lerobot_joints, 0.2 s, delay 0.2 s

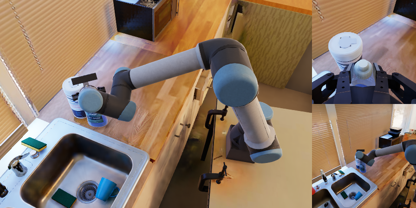R joints -171 -60 85 -140 -137 56, 729 74 501, 41 -67 -62, -85 -53 1, 35. Camera 303 741 1268, 13 -64 -75, -98 -19 0
{"j1.pos": -170.6, "j2.pos": -60.4, "j3.pos": 84.9, "j4.pos": -140.4, "j5.pos": -136.8, "j6.pos": 56.1, "grip.pos": 42}

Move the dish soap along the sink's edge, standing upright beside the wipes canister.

{"j1.pos": -170.6, "j2.pos": -60.1, "j3.pos": 85.1, "j4.pos": -140.8, "j5.pos": -136.8, "j6.pos": 56.1, "grip.pos": 0}
